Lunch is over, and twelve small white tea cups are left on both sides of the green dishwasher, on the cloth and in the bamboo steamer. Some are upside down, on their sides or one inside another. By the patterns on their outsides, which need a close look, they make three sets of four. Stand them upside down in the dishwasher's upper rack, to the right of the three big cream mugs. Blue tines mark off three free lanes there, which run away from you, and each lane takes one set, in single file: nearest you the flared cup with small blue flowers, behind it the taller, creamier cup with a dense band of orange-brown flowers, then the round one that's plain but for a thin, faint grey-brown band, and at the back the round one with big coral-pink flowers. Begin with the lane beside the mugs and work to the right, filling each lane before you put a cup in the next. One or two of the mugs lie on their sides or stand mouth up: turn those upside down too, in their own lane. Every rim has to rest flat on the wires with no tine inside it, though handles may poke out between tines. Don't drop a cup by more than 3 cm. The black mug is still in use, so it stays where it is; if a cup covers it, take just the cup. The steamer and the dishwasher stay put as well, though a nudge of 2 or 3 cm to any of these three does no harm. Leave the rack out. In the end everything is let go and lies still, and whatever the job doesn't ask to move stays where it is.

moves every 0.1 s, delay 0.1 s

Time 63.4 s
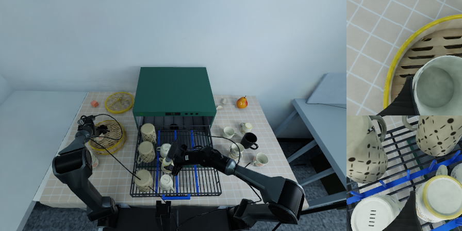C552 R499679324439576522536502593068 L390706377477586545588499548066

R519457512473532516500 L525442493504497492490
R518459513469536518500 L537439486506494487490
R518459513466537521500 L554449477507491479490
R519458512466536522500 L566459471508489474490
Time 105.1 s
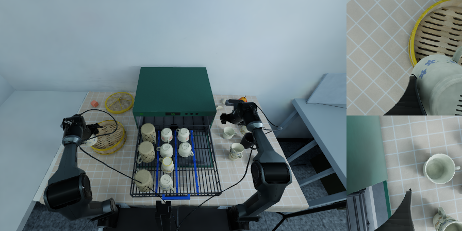C552 R586676380508593536599497487075 L400677353478593529573496568059

R574531527494510503500 L582468504502543502490
R574536525494510503500 L584470501502544502490
R565541522495508503500 L585473498503545502490
R556544519495506503500 L586474494503546501490
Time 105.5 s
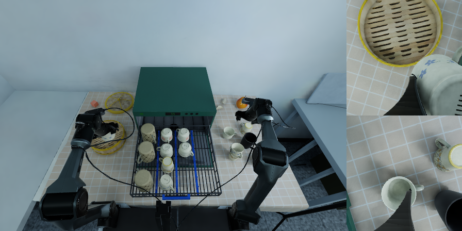C552 R614688390511595529596497474075 L429667354494592539598498521059

R541537513496504503500 L585476489504547501490
R531529509498503503500 L585477484505548501490
R518515504 L585482480504548501490
R509506502 L585486477504548502490
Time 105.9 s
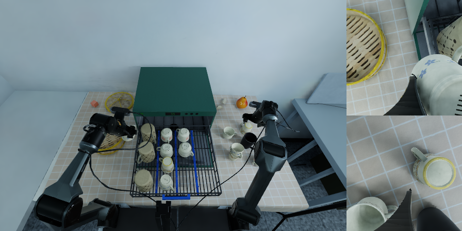C552 R625699392509596525595499470075 L456662349513591540595501468059

R503501502 L583489471503547501490
R502500502 L582492466503547502490
R502500502 L579498460502546502490
R502500502 L577502456501546502490
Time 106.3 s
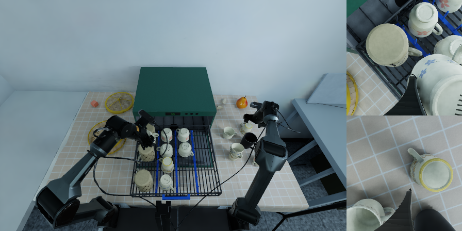C552 R625699392509596525595499470075 L479660340528590534571505430059

R502501502 L573509453500545504490
R502501501 L570514451499544505490
L564522448498542506490
L560527446497540507490
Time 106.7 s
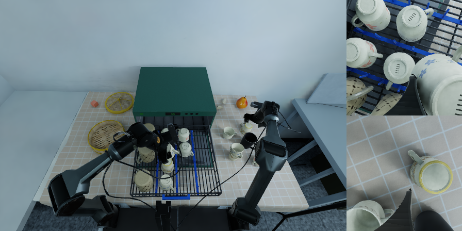C552 R626699393508596526595500470075 L501664325535592518529508404059

L553531447496536507490
L549532450496533507490
L537526461496525505490
L528519470497518502490
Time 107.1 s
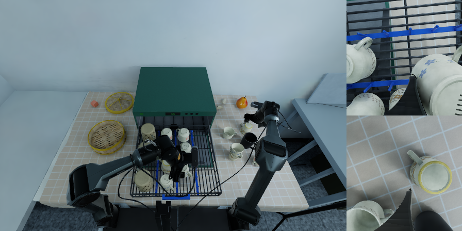C552 R626699393508596526595500470075 L518677307528596500485504401059

L517508482498510500490
L511500490499505498490
L508496495499503498490
L507495497499502497490
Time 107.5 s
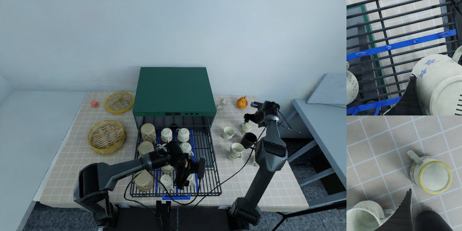C552 R626699393508596526595500470075 L520680304526597497478502402059

L506495496499502498490
L505496496
L504497497
L503498497
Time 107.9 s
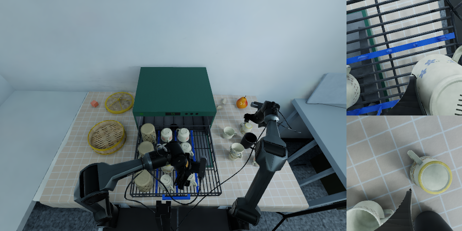C552 R626699393508596526595500470075 L521680304527596496477502403059

L501499498
hold
hold
hold
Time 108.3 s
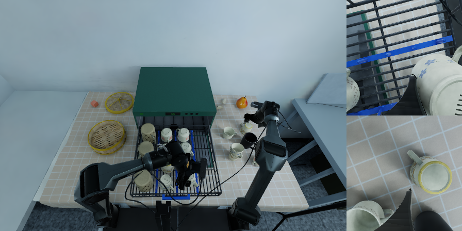C552 R626699393508596526595500470075 L522679303528596496477502403059

R495511502499499500515 L498508503
R492522505498498500515 L498516505499498501490
R492536509498498500508 L498526505
R494547510 L499533504
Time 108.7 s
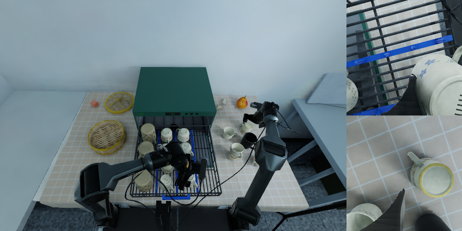C552 R626703394508596526595500470089 L522682303527596495477501403059

R496546509 L499531504
R498540508 L499526504
R502524506500500500500 L500516501500501500490
R506512504501501500500 L501509498
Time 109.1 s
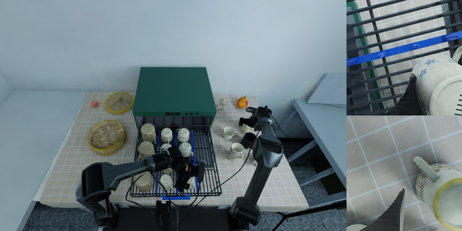C552 R626715397508597525596500470089 L522690303526596494477501403059

R504504502 L501505498
R503500502 L500504499
R502499501 L500504500
L499504500
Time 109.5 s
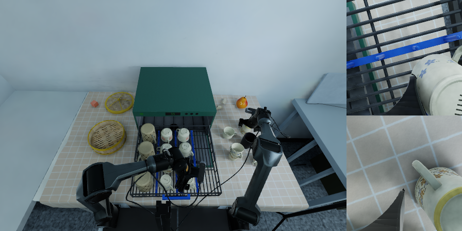C552 R626718398508597525595500470089 L522691303526596494476501403059

L499504500
L499504500
L499503500
hold
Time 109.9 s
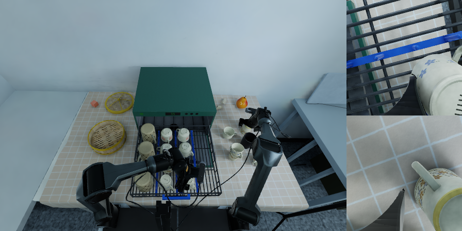C552 R627717398508596525595500470089 L522691303526596494476501403059

hold
hold
hold
hold
R499500500500500500460 L500499500500500500514
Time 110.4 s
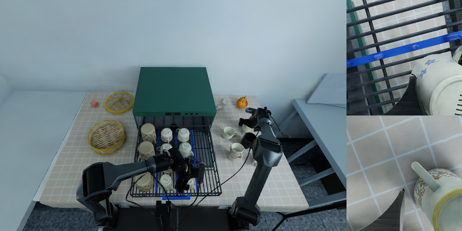C552 R627717398508596525595500470089 L522692303526596494476501403059

R499500500500500500460 L500499500500500500512
R499500500500500500469 L500499500500500500508
R499500500500500500488
R500500500500500500490
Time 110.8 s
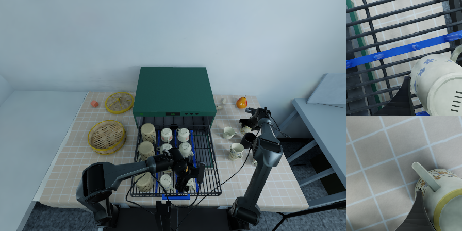C552 R627717398508596526595500470055 L522692303526596494476501403070

R500500499500500500490
R500500499500500500490
L496487505501500500500
L492476509502499499500
R499490498 L482461513503496498500
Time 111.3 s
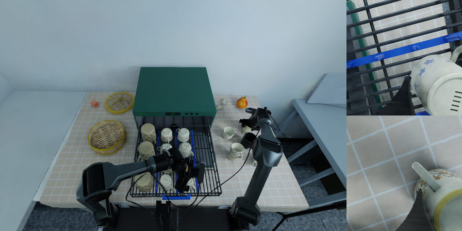C552 R627717398508596526595500470055 L522689303528596495476502403070

R499481497 L472453516503493498500
R489465495500497500490 L455454523504485496500
R479449495501495499490 L443459529504477495500
R466439489502491499490 L434464537506469492500
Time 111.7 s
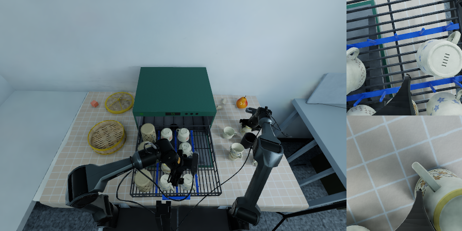C552 R626714396507597524596500471055 L514675308533594501486505401070

R454436483502487499490 L431469541507464490500
R446439474502484499490 L427472539508460488500
R443443467502482499490 L425473538509458486500
R441449462502480499490 L423475533510456484500
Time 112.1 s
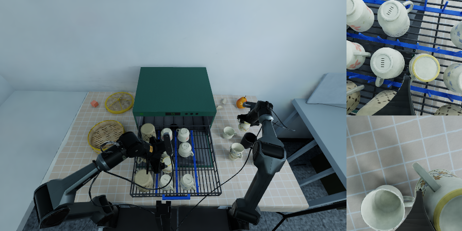C552 R612695390505596527599499483055 L492663320541589522527512404070

R440452460503479499490 L422475529512455483500
R438458457503477499490 L423476523514454482500
R438462454503476499490 L423475520515453481500
R438468452503474499490 L428477518515455482500
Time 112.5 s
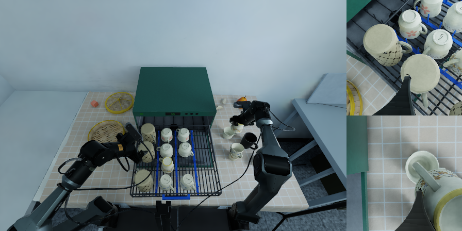C552 R593680378500595530600498507055 L467654329538575554573512432070

R438472450503472499490 L432479517516457483500
R438478448503469499490 L448483513513467488500
R438483446503467499490 L462486510511476491500
R440488443503465499490 L478491506507487496500
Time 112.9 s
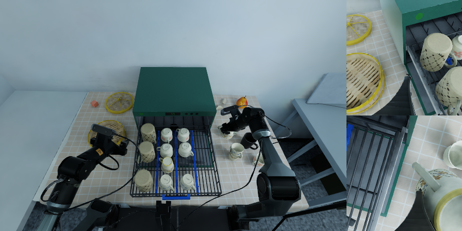C552 R573672362491594532593496537055 L448647334522558578596503471070

R441491441503463499490 L488497504504494499500
R442495439502460499490 L494500503
R442499439502457499490 L497501502
R440506443500454498490 L498501502
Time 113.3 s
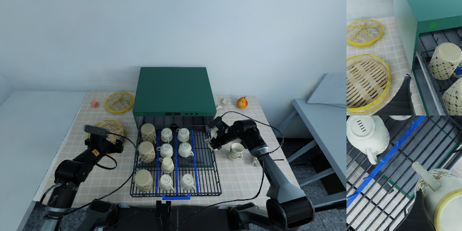C552 R550670341478594527565493576055 L444645335517554582598501479070

R438512447499453497490 L498502502
R438515458498455497490 L498501502
R438516466498458497490
R449515479498469498490
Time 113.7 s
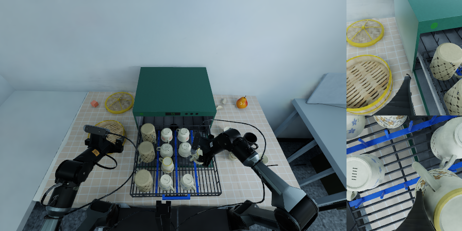C552 R530676326472595511518494598055 L444645335517554583598501479070

R460510490499478499490
R475502497500489501490
R485498501501495502490
R491496502
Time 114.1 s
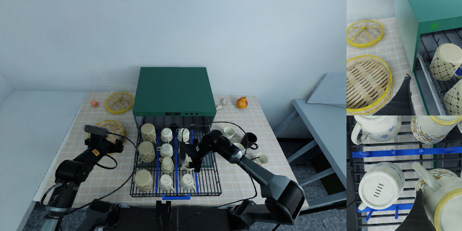C552 R522679323472596504501496600055 L444645336517554583598501479070

R493496502
R494496501
R494496501
R495497501
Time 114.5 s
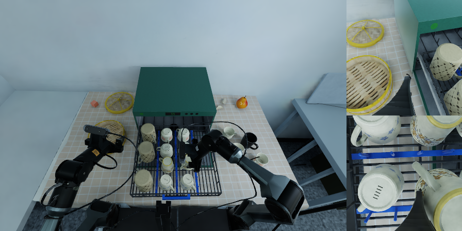C552 R522679323471596505500495600055 L444645336517554583598501479070

R496498501
R498499501
hold
hold
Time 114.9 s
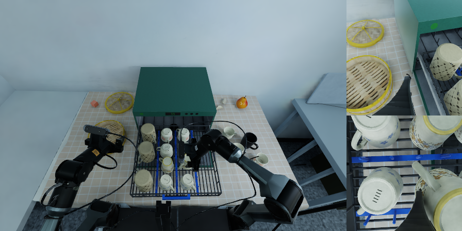C552 R520678324470595505500495600055 L444645336517554583598501479070

hold
R502508500498498498490
R504516501496496497490
R503525501495493496490
R503531500494492496490
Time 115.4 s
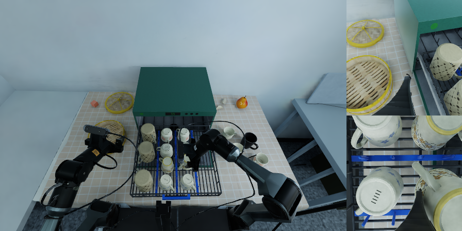C552 R520681324472596501495497600055 L444645336517554583598501479070

R503530499496495497490
R504527499497498498490
R501517499499499500490
R499509498500499501490
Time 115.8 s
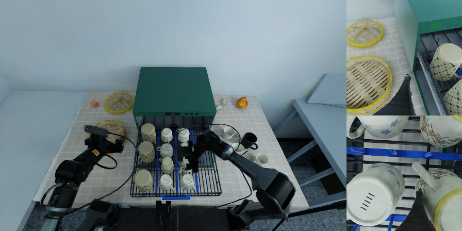C552 R520689324473596497490500599055 L444645336517554583598501479070

R499504498
R501503498
R503503498
R503503497
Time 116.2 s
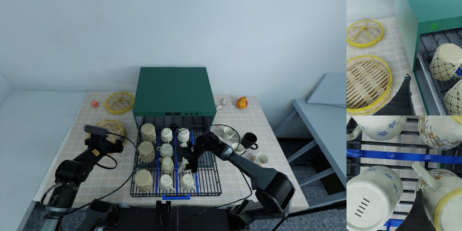C552 R519690324472596498489499599055 L444645336517554583598501479070

R503503497
R503503497
R503503498
R502502498
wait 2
